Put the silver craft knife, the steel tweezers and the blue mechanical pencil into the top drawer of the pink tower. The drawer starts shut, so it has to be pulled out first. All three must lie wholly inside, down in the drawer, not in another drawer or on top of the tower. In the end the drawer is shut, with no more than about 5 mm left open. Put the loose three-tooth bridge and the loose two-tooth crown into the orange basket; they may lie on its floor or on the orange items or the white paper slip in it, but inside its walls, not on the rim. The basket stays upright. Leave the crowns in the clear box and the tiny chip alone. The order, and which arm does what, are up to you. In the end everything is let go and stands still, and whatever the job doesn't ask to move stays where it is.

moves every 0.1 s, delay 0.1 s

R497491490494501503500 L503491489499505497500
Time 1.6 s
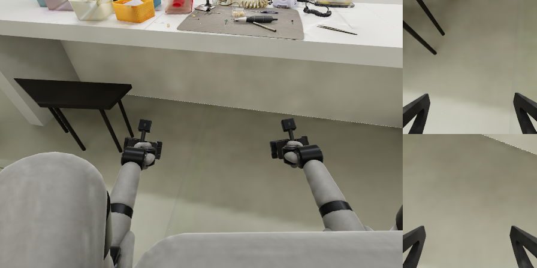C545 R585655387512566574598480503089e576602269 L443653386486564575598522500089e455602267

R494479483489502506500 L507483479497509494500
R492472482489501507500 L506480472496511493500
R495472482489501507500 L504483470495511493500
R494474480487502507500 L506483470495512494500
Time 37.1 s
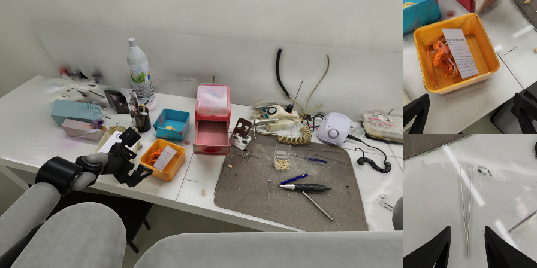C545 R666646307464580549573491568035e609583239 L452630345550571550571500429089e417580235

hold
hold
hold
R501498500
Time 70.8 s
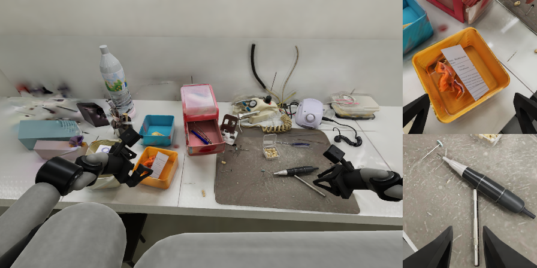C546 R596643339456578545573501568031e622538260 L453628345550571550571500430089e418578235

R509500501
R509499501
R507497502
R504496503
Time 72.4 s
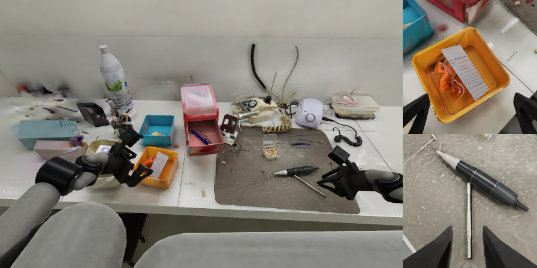C546 R599644339457577546573500568030e622539260 L453628345550571550571500430089e418578235

R488523509
R486520504
R491519506
R493517507
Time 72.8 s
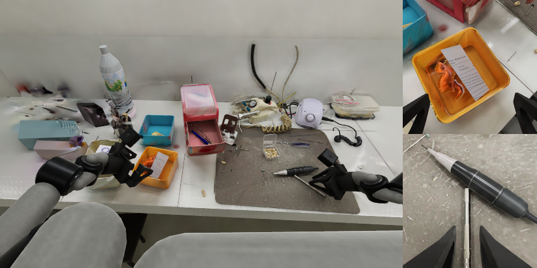C546 R596652343457577547573499568024e620548262 L453628345550571550571500430089e418578235

R491515502
R496511499499500501492
R499507499499500500492
R499503499499499500487
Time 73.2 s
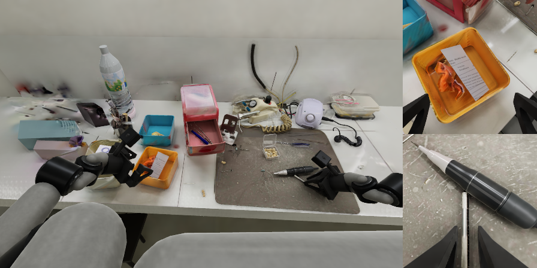C546 R594656345456577547573500568018e619553263 L453628345550571550571500430089e418578235

R498502499500499500490
R499501499500499500492
R500501499500500500494
R500501499499500499495
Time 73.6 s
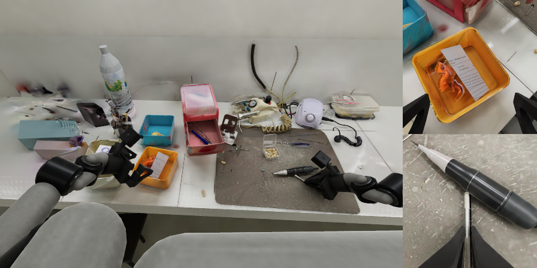C546 R594657345456577547573500568007e619554263 L453628345550571550571500430089e418578235

R500501499499500499495
R503501495
R506500491
R509500489
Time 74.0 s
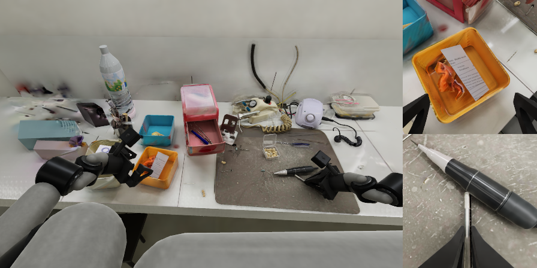C546 R595657345456577547573500568007e619553263 L453628345550571550571500430089e418578235

R511500486
R508499487
R507498488
R503491491
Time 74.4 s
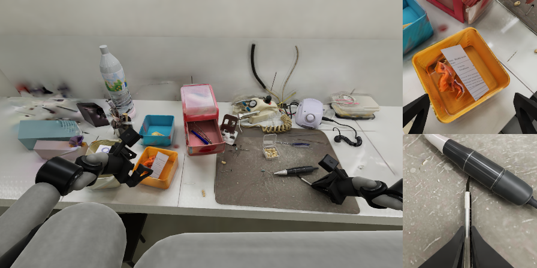C546 R600657341458577547573499568007e620551262 L453628345550571550571500430089e418578235

R500484494
R494477499
R492472503
R490470506
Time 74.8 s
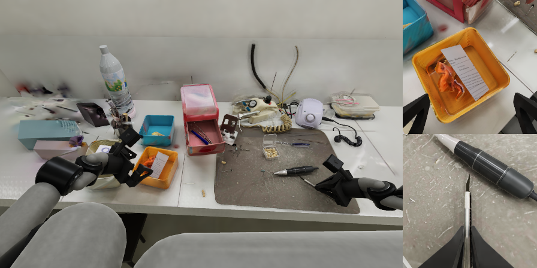C546 R598651338456577545573501569007e621545260 L453628345550571550571500430089e418578235

R492471504
R496482501
R500493500
hold
